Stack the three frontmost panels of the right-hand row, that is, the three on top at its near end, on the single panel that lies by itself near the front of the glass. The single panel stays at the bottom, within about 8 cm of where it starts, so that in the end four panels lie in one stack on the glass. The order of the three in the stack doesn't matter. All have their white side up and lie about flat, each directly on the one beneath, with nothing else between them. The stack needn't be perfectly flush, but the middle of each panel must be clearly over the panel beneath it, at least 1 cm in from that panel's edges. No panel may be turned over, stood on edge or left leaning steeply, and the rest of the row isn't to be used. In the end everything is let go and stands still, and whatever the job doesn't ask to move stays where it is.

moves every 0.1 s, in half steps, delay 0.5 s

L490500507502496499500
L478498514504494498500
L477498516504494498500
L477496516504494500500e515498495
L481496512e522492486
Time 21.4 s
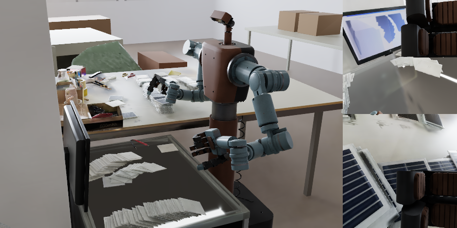C520 R472673814447583483484470406145e538674800 L526682606414536465463502593147e598667603

L488500511502496499493
L480498514504492498493
L475498517504494498500
L475498517504494498500
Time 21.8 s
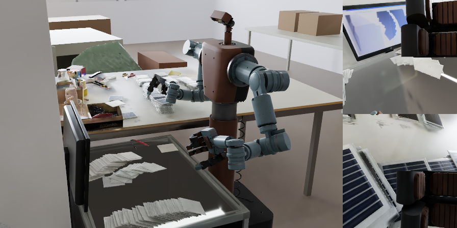C520 R472673814447583483484470406145e538674800 L522683609416540462459500591147e596669605

L477496516504494500500e495504507
L477496516504494500500e495504507
L477498516504494498500
L477496516504494498500
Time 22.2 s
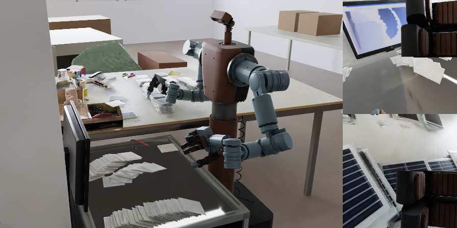C520 R472673814447583483484470406145e538674800 L519683612419543460455498589139e598669605

L479496515504494500500
L476498514504494500500
L476498514504492498500
L477496516504492498500
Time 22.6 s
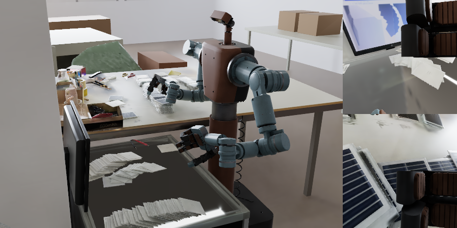C520 R472673814447583483484470406145e538674800 L514684616422546457450497587139e596670607

L475498517504494500500
L474498515504494500500
L477498516505494497500
L479496515504494498500
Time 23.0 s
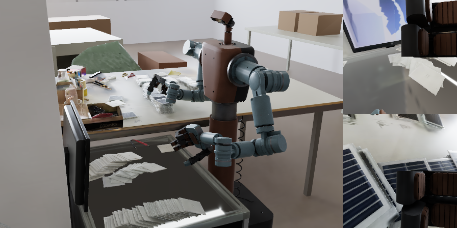C520 R472673814447583483484470406145e538674800 L509684620427550454445495583139e594672611

L476496514504494500493
L476498514504494500493
L477498516504492498500
L475498517504492498500
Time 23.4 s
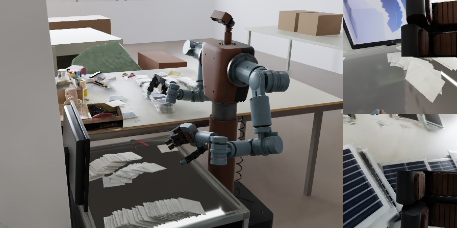C520 R472673814447583483484470406145e538674800 L505685623430553453441493580139e592673614

L474496515504494500500
L476496514504494500500
L476498514504494498500
L478498514504494498500
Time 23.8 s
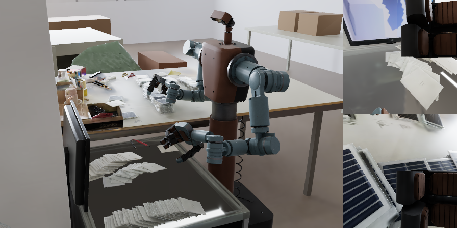C520 R472673814447583483484470406145e538674800 L501686627434557451437492577132e589674618

L476498514504494500500
L476498514504494500500
L476498514504492498500
L476498514505492497500
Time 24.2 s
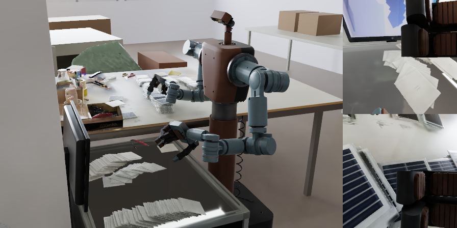C520 R472673814447583483484470406145e538674800 L496686631437560450433491573132e587674622

L476498514505494497500
L474498515504494498500
L474498515504492500500
L478498514504494500500
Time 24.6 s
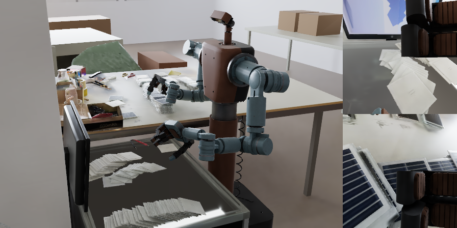C520 R472673814447583483484470406145e538674800 L492687634441563449429490570132e584675625

L478498514504494498493
L475498513504492498493
L474500515504494498500
L476500514504494498500
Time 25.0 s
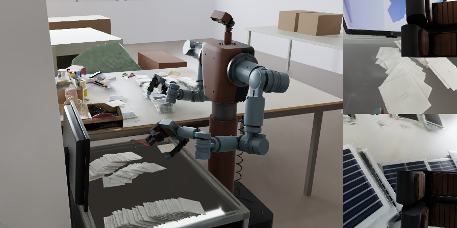C520 R472673814447583483484470406145e538674800 L487687638446566448425490565132e581675629

L475498513504492500500
L475498513504494500500
L476500514505494497500
L475500513505492497500
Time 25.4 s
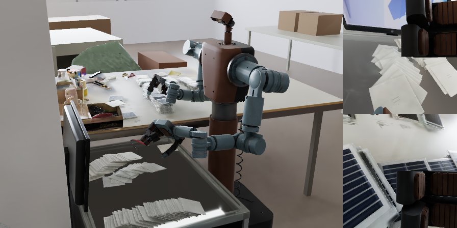C520 R472673814447583483484470406145e538674800 L482688641450569448421489561125e579675633

L475500513504494498500
L475500513504494498500
L475500513504492500500
L475500513504494500500
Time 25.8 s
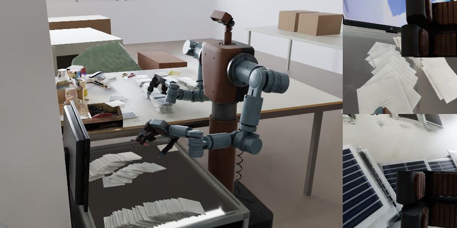C520 R472673814447583483484470406145e538674800 L477690645456573448418489556125e576674637

L475502513505494497500
L474500511504492498500
L474500511504492498500
L477500512504494498500
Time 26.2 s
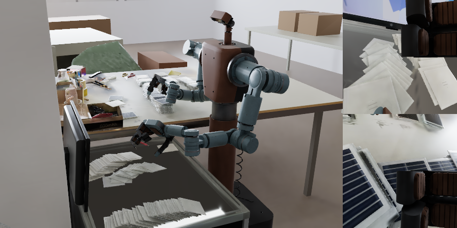C520 R472673814447583483484470406145e538674800 L472691648460576448415489551125e574673640

L476502510504496498494
L473504509504496498494
L472504507503494501500
L475504508503494501500
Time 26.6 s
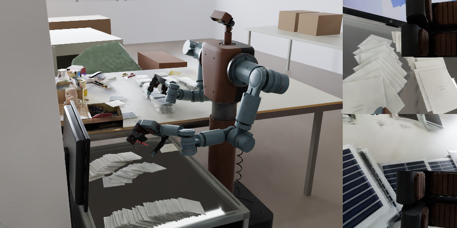C520 R472673814447583483484470406145e538674800 L468692651464578449412490546125e571672644

L479504506504496498500
L480502505
L480500505502496499500
L482500505
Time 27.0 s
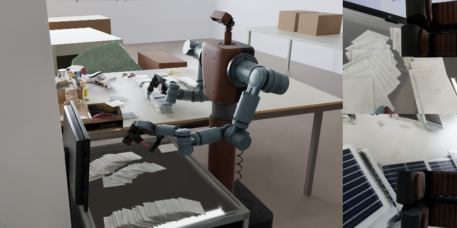C520 R472673814447583483484470406145e538674800 L463694653468581450410490543119e568670646

L483500502501496502500
L485500501
L487500502502498499500
L488500499
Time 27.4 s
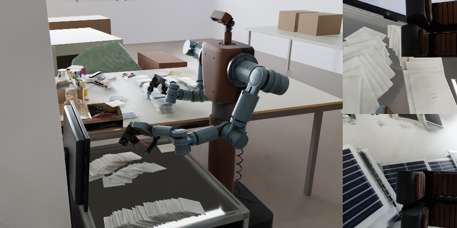C520 R472673814447583483484470406145e538674800 L459696655470582451409491540119e565668648

L489500496
L490500498
L490500498
L491500496
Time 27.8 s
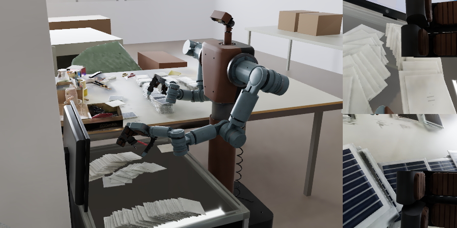C520 R472673814447583483484470406145e538674800 L456697657472583451408491538119e564667650

L491498496
L492498497
L492498497
L492498497
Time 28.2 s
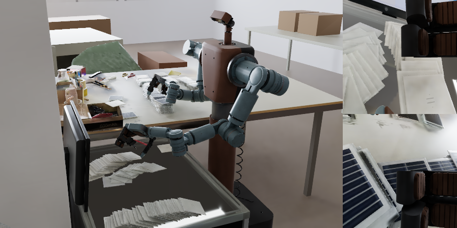C520 R472673814447583483484470406145e538674800 L454698657473583452408492538119e562666650

L494498496
L494498496
L492498497
L492498497
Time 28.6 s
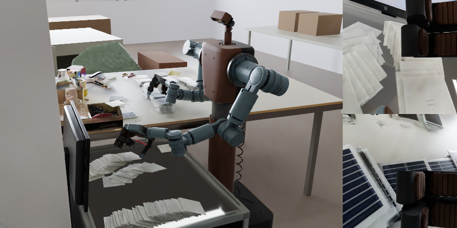C520 R472673814447583483484470406145e538674800 L453699657473583452408492538119e561665650

L494498496
L494498496
L494498496
L494498496
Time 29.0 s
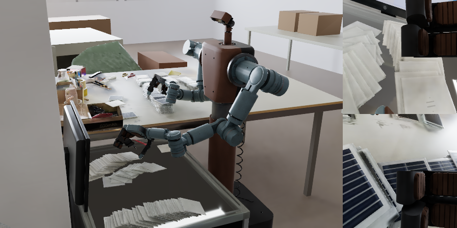C520 R472673814447583483484470406145e538674800 L452700657473583452408492538119e560664649

L492498497
L494496496
L496494496
L496494496
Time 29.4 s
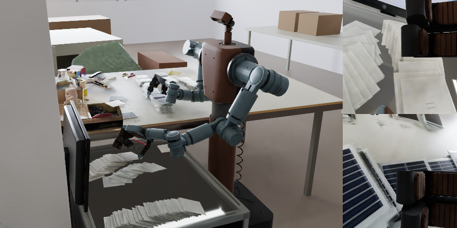C520 R472673814447583483484470406145e538674800 L452700657473583452408492538119e559664649

L496496497
L498496496
L498496496
L496496496
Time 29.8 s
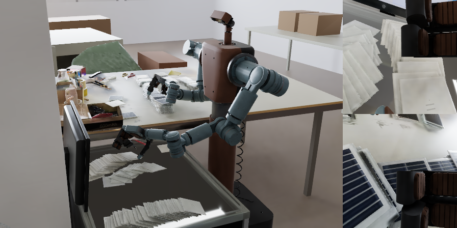C520 R472673814447583483484470406145e538674800 L451701657473583452408491538119e559663649

L496496496
L498496496
L498494496
L496494497
L496496497
L496496496
L496496496
L498496496
L498496496
L496496496
L496494496
L498494496
L498496496
L496496496
L496496496
L496496497
L498496496
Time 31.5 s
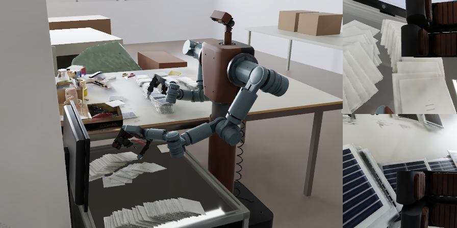C520 R472673814447583483484470406145e538674800 L451701657473583452408492538119e559663649

L497496495
L496496496
L496496496
L496498496
L496500496
L495500494
L495498494
L496498496499500503500
L496500496
L496500496
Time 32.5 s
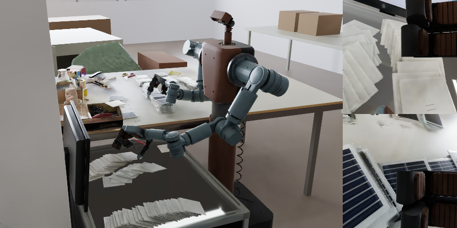C520 R472673814447583483484470406145e538674800 L451701657473583452408491538119e559663649

L496498496
L496500496
L497500495
L497500495
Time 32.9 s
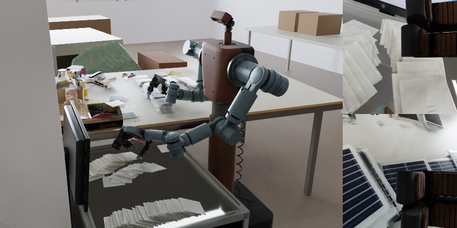C520 R472673814447583483484470406145e538674800 L450702657472583452408491538119e558663649

L496500497
L496500497
L496500496
L496500496
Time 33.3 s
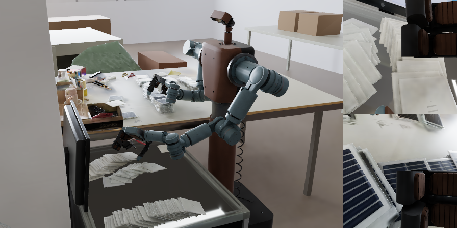C520 R472673814447583483484470406145e538674800 L450702657472583452408491538119e558662649

L498500496
L500500500
L500500500
L499496498
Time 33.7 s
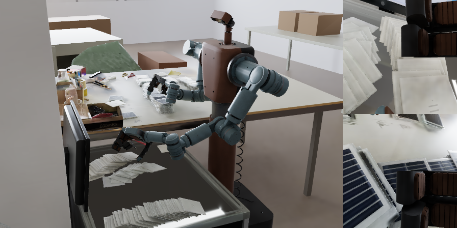C520 R472673814447583483484470406145e538674800 L450704657472583452408491538119e558662649

L498492496
L498494496
L496498496500500500487
L493496495500500500487
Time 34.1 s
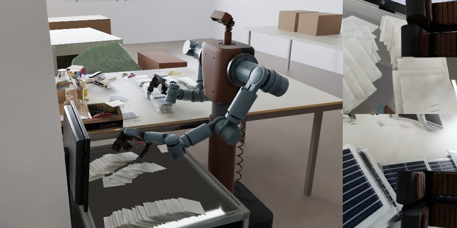C520 R472673814447583483484470406145e538674800 L450704657472583452408490538118e558662649

L491494496
L491496496
L492496497498498501489
L495498498498498501489
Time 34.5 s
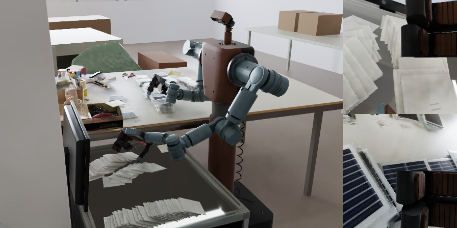C520 R472673814447583483484470406145e538674800 L450704657472583452408491538109e558662649

L495498498
L494498501
L496498500
L495496498501500502489
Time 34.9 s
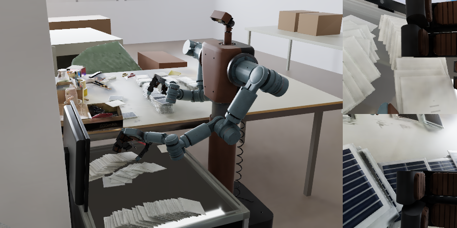C520 R472673814447583483484470406145e538674800 L450704657472583452408491538101e557662649

L495496498501500502489
L495496498
L495496498498500501490
L496496497498500501490
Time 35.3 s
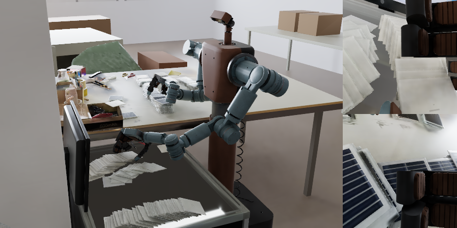C520 R472673814447583483484470406145e538674800 L449705658472583452408491538093e557661649

L496496496498498501493
L497496495498498501493
L498496496501500502493
L496498497501500502504
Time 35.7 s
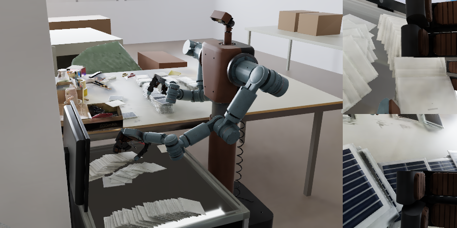C520 R472673814447583483484470406145e538674800 L449705658472583452408491538089e556661649

L496496496
L497496495
L497496495
L496496497
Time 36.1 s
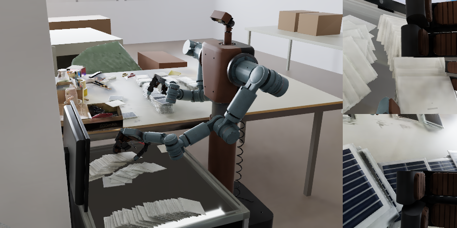C520 R472673814447583483484470406145e538674800 L448705658472583452408491538081e556661649

L496496497
L497494495
L497496495
L496496497
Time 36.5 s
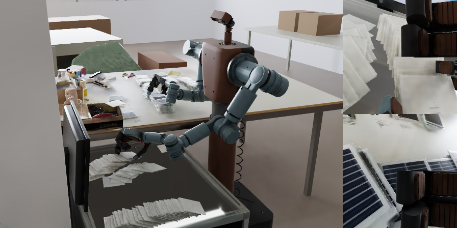C520 R472673814447583483484470406145e538674800 L448705658472583452408491538077e556661649

L496496497
L496496496
L496496496
L498496496
L498496496
L496496496
L496494496
L498494496
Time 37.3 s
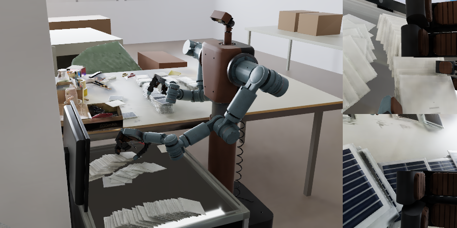C520 R472673814447583483484470406145e538674800 L448705658472583452408491538077e556661649

L498496496
L496496496
L496496496
L496496497
L498496496
L498496496
L496496496
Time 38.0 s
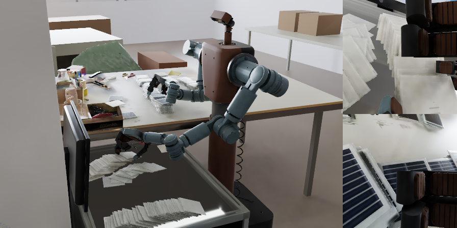C520 R472673814447583483484470406145e538674800 L448705658472583452408491538077e556661649

L496496496
L498492496
L496490497
L496482497501498497500
L499474498503498496500
L503468501506500495500
L506464504511498490500
L500474500505498497500
L496490496
L496496497
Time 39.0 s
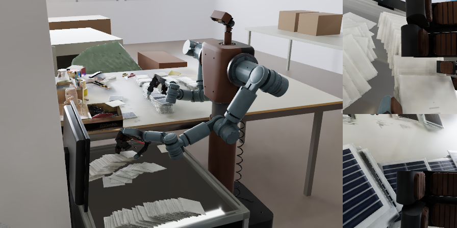C520 R472673814447583483484470406145e538674800 L449703659475585454407493537078e556661649

L496496497
L498496496
L497496495
L496496496
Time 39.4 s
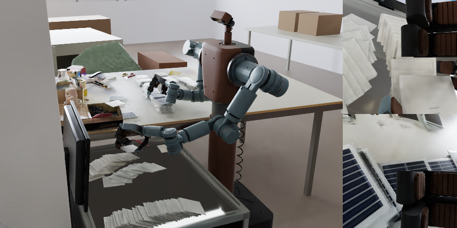C520 R472673814447583483484470406145e538674800 L450698660479588458407494536078e556661649

L496494497
L498496496
L497496495
L496496497
L496496497
L496494496
L496494496
L498496496
L498496496
L496496497
L496496497
L496496496
L496496496
L498494496
L498496496
L496496496
L496494496
L496496497
L506494504500504500500
L517492512500506500500
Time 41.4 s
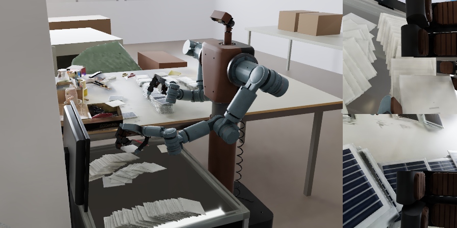C520 R472673814447583483484470406145e538674800 L450698660479588458407495536078e556661649

L517494512500506500500
L517496512502508499500
L519496511500508500500
L519496511500506500500
L519496511500506500500
L519496511500508500500
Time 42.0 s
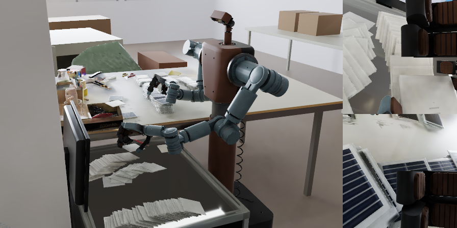C520 R472673814447583483484470406145e538674800 L452697662478589460408495539078e557662649

L519496511502508499500
L515496508
L515498508500504500500
L518498509500508500500
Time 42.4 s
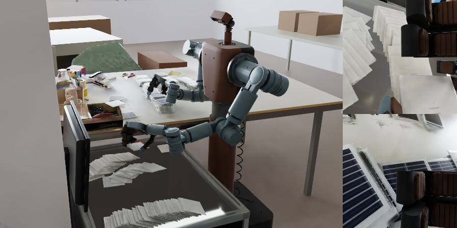C520 R472673814447583483484470406145e538674800 L457697666477590462411496544078e560664649

L518498509500508500500
L519498511500506500500
L519498511500506500500
L521498510502508499500
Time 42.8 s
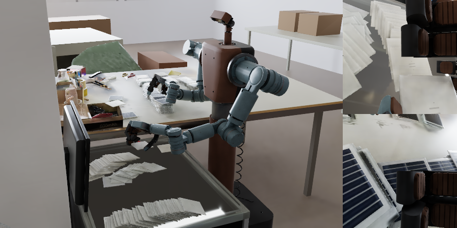C520 R472673814447583483484470406145e538674800 L462698669476590465413497550078e562666649

L515498508502506499500
L515500508500506500500
L519500511500508500500
L518500509500506500500
